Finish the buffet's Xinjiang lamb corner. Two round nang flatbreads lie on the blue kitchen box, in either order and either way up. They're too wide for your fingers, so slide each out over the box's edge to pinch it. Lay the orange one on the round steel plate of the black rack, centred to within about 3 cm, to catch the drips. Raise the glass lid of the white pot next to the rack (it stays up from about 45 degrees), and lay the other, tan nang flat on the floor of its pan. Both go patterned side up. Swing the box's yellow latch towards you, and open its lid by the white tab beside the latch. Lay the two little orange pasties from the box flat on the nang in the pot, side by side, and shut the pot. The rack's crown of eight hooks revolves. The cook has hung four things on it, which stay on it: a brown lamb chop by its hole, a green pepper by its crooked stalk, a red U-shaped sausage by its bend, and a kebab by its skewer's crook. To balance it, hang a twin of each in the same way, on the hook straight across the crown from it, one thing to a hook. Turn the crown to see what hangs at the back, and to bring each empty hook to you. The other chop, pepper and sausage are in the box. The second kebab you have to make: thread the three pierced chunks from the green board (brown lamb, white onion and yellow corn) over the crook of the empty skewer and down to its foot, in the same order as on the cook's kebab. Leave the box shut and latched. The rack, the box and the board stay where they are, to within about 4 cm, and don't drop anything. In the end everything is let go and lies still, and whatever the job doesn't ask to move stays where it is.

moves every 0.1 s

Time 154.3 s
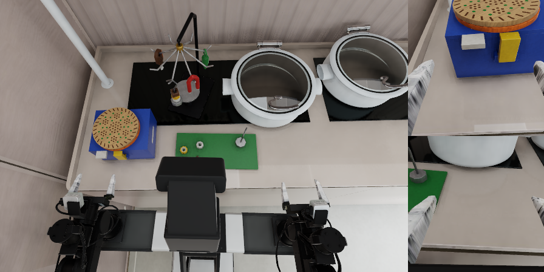C568 R574675283498516599600495503101 L410673287501515599600506498101

R500491506500498492460 L500491504494500499460
R500482513500497484460 L499482508488499499460
R499478518500496482460 L499476514484499498460
R499479519500497482460 L499479517482498498460
R498482521500496482472 L500484522481499498460
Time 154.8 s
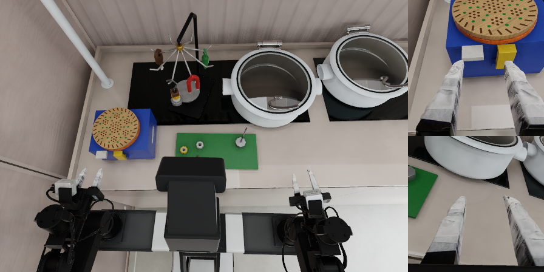C568 R574667290496516599594466509036 L410664291501532595600504497034

R501482523500498482487 L497485525481497499460
R498485525499496482500 L497489529480498499475
R498485526500496482500 L498491531480498498493
R498488527500496482500 L496495534480497498500
R498489528500497482500 L497497536481498499500
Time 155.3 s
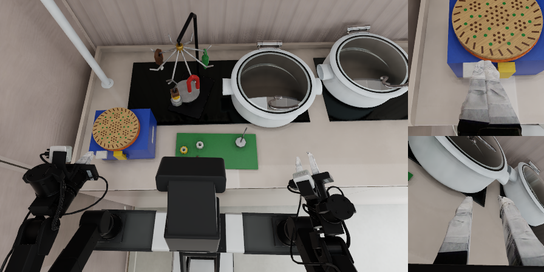C568 R573660302496518598576436514029 L410657302500556583600502499000

R497492530500497482500 L497502539481497499500
R494493531500495482500 L497506540481497498500
R496497531500496482500 L498511541480499498500
R496498532500496482500 L497514542480498499500
R495501532500496482500 L496519543481497499500
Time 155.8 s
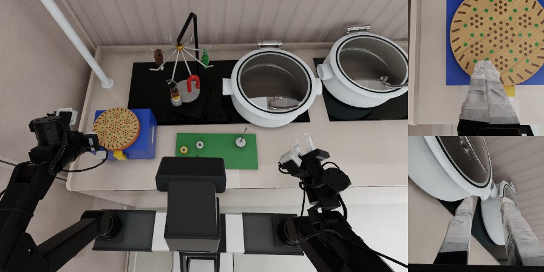C568 R572657315496519598551416518029 L410656317499573568600500502000

R495503532500496483500 L496523542481498499500
R497503520500497490500 L497520528486499500500
R496505520500497489500 L498514515492499500500
R495504526501497484500 L498508505496499500500
R494511532500496482500 L499502502
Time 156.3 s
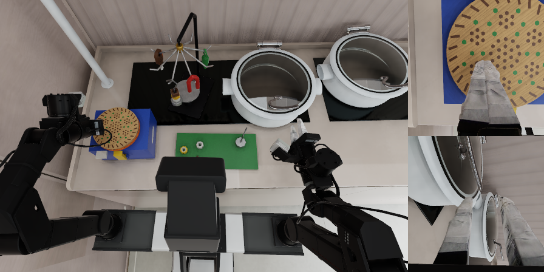C568 R570659329495520598521404521029 L409662327499584555600499503000

R493513532500495482500
R494513530500497486500
R495512526500498491500 L499501501
R495509521500498493500 L499501501
R497507516500499495500
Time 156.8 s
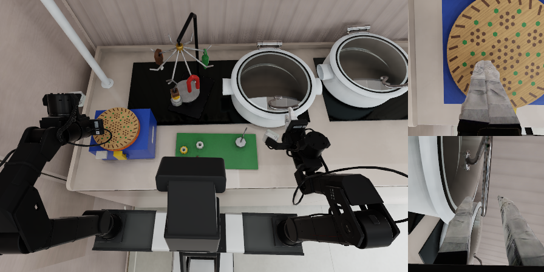C568 R568665341494522597499402522029 L409662328498584555600499504000

R497503513
R498502512
R498501510
R499502509
R499502508
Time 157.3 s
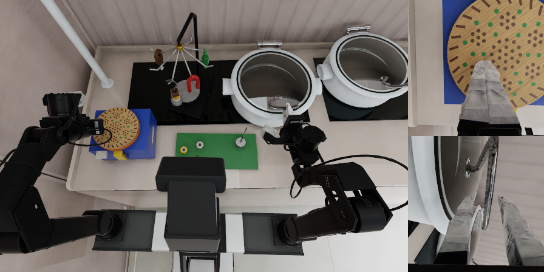C568 R567667346494522597498402521029 L409662328498584554600500504000

R500501508
R500501508
R500500506
R499500503
hold
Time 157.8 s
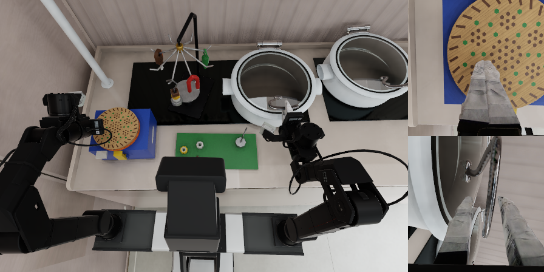C568 R567667348494521597498402521029 L409662328498584554600500504000

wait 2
R500492502 L486507501
R500486503 L473513503498500500500
R500483503501500500500 L470515502497498500500
R500479504500500500500 L468518502496497500500
R500478505 L466520502496499500500
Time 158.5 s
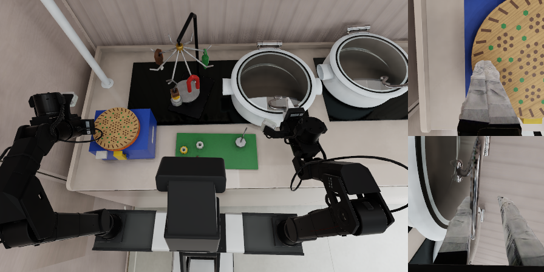C568 R567664349494526596498404526029 L399666330499585553600500502000

R500478504 L474516501497498500500
R500469506504500500500 L483516500497497499500
R500459508504500500500 L491517500
R500449511505500501500 L494518499
R500444513507500501500 L498517498
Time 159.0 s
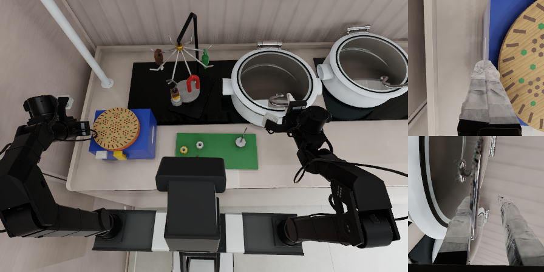C568 R567658351494535593496406535029 L392673330498586551600500504000

R499443516507500501500 L501511499
R500444517507500501500 L502506499
R500444518507500501500 L505503500
R500445520507500501500 L507502500
R500447522507500501500 L514501500
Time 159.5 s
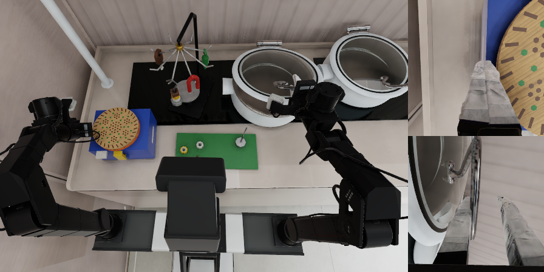C568 R566642357493536593496407536030 L394675330498587550600500505000

R499449522507500501500 L520501500
R499453522507500501500 L525500501
R500456522506500501500 L527499501
R500458523506500501500 L528499501
R500460522506501501500 L528499500
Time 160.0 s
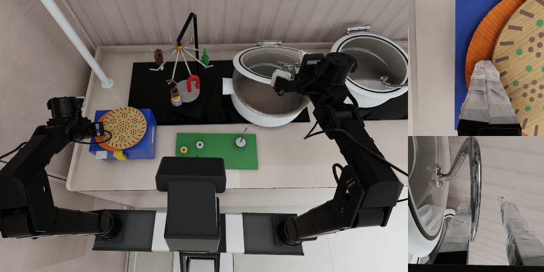C568 R566627367493534594497406534030 L403676331497587550600500506000

R500462523507501501500 L528499500
R499463524508500501500 L527499500
R499464524508500501500 L519500500
R500467523508500501500 L511499500
R500469523509500501500 L505498499
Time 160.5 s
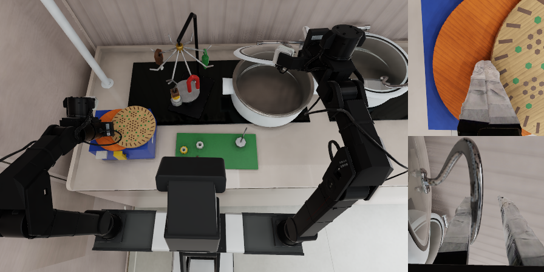C568 R566615377493528596497404528030 L411676331498587550600500504000

R500470523509500501500 L503498499
R500472521508500501500 L501490499
R500474519508500501500 L498481499
R500480512507500500500 L496469497504500500500
R500485506506500500500 L493463494507500500500
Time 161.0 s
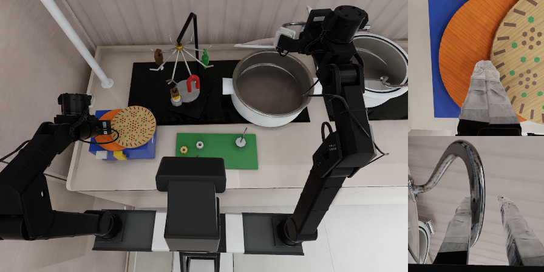C568 R566608386493522597497402522029 L410669330498587550600500504000

R500489502504500501500 L493465492507500500500
R500489500504500501500 L495477495505500501500
R501489500504500500500 L498489498503500500500
R501490498504500500500 L500496499
R501489497503500501500 L500498499
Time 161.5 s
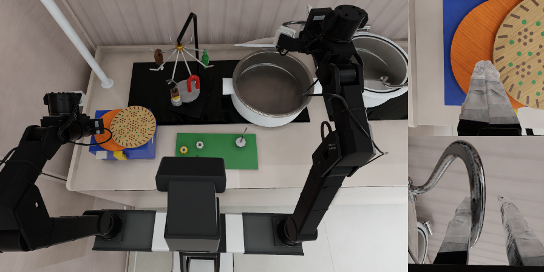C568 R566608386493521598497402520029 L409662328498584554600500504000

R501489489503500501500
R502489482503500500500
R502489481
R502490484
R502491486
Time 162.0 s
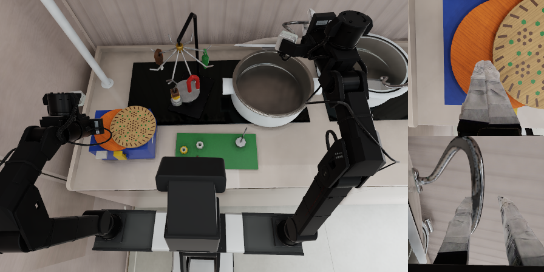C568 R566607381493520598497402520029 L409662328498584554600500504000

R502492487
R502493488
R501496490
R501499491
R501500491
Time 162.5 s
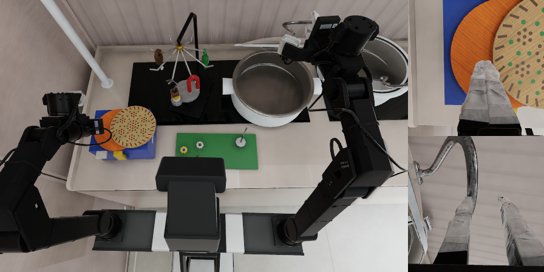C568 R567605376493518598498402518029 L409662328498584554600500504000

R501499493
R501499496
hold
hold
hold
hold
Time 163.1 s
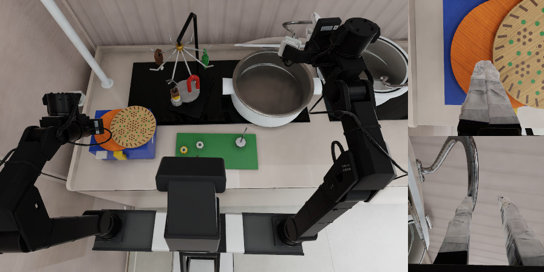C568 R567605375493518598498402518029 L409662328498584554600500504000

hold
hold
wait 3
R486496495501496501511
R472493490502492501511
R462491487503490502507
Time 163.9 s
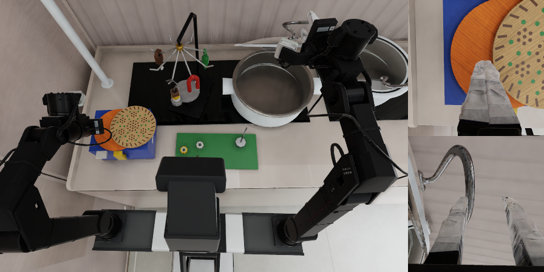C568 R561603373488516598498401516039 L409662328498584554600500504000

R461493486503489502500
R460497486503488501500
R461500486502488501500
R462504485502487501500
R463508485502486501500
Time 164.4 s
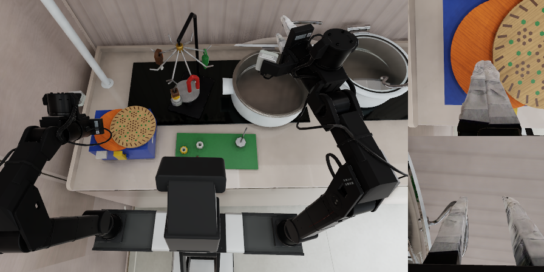C568 R543602367468510594497401510039 L409662328498584554600500504000

R465511485501487501500
R465514486501487501500
R465515485501486501500
R468515486501487501500
R468517486501487501500
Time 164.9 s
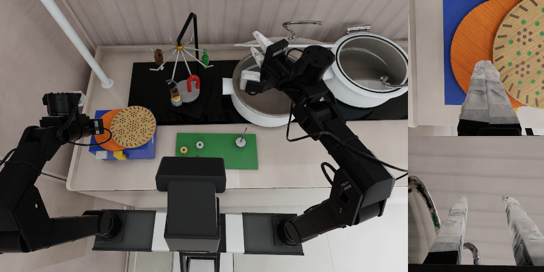C568 R527608360448507585498400506039 L409662328498584554600500504000

R467518485501487501500
R469518485501487501500
R469519485501487501500
R469521486501487500500
R469522486500487500500
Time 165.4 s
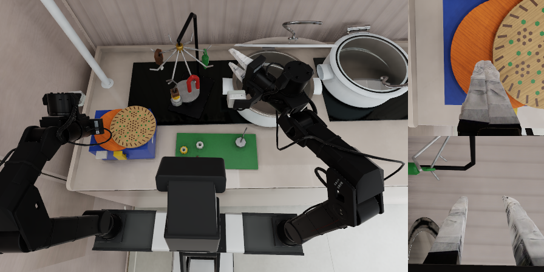C568 R513615353430503572498400502039 L409662328498584554600500504000

R469525488499487500500
R469526487500487500500
R469527487500487500500
R469529487500488500500
R470530488500488500500
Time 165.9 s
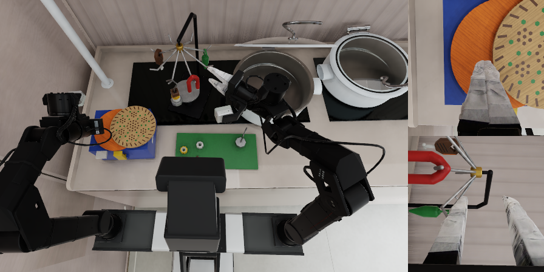C568 R499626347417501556499400500039 L409662328498584554600500504000

R470530487500488500500
R472531488499489500500
R472531488499489500500
R473531488499489499500
R474533488499489499500
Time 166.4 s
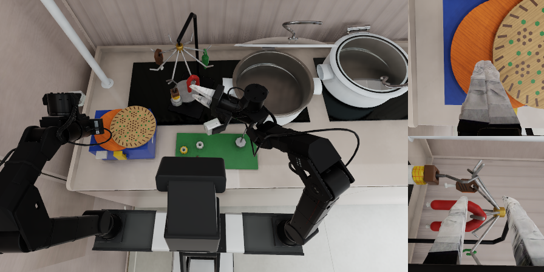C568 R486638342408500539500400499039 L409662328498584554600500504000

R475534488500490500500
R475535489500491500500
R475536489499491499500
R476535489499491499500
R477535489499491499500
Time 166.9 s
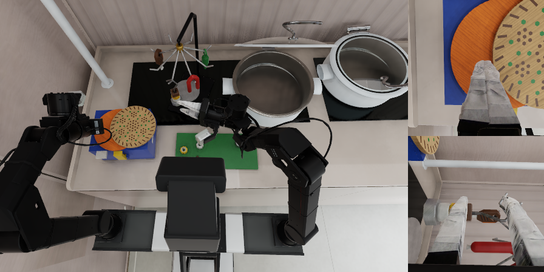C568 R475653337403499525500400499039 L409662328498584554600500504000

R477536489499491499500
R478536489499491499500
R479533490500492499500
R485521494500495500500
R487516494500496500500
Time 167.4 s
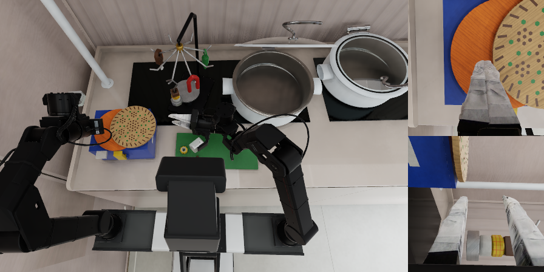C568 R467667333401501514499400499039 L409662328498584554600500504000

R488514494500496501500
R488515494500495500500
R489515495500496499500
R491510496500497500500
R492508496
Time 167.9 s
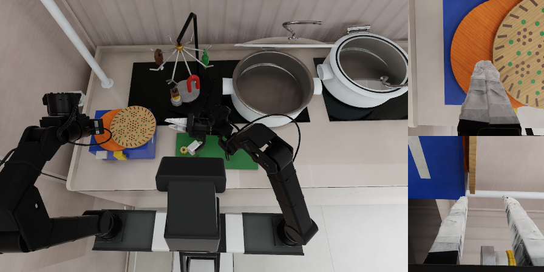C568 R463672332400500509499400499039 L409662328498584554600500504000

R493508496500498500500
R494508497500497500500
R493507496
R494507497
R495505497
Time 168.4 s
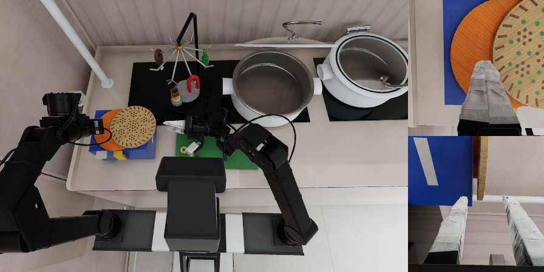C568 R462675331400500506500400499039 L409662328498584554600500504000

R496502498
R497501499
R497501499
R498501499
R498501499
R498501499
R499501499
hold
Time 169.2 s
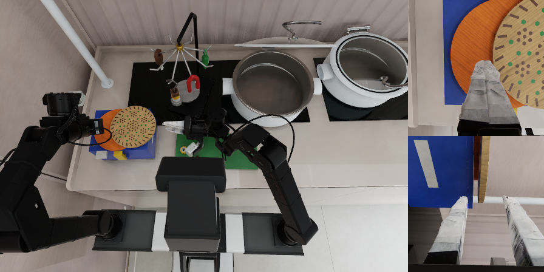C568 R461676330400500506500400499039 L409662328498584554600500504000

hold
R491501500
R481501500
R485500499
R487499499
R487499501
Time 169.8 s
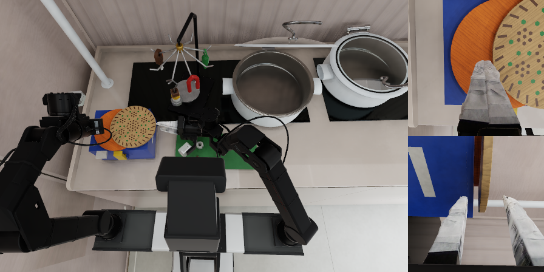C568 R455676331400500506500400499039 L409662328498584554600500504000

R486500501
R490500499
R493499500
R493499501
R492500500
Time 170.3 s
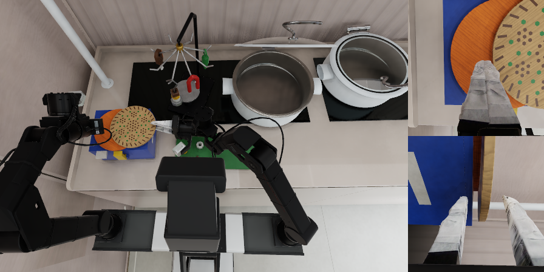C568 R450676331400500506500400499039 L409662328498584554600500504000

R492500500
R492500500
R492499500
R495500500
hold
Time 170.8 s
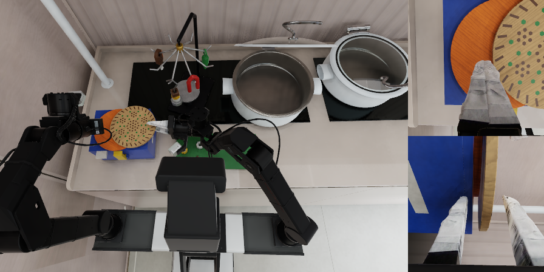C568 R447676331400500506500400499039 L409662328498584554600500504000

hold
hold
hold
R500499500500499500461
R501499500500499500461
R500500500500500500475
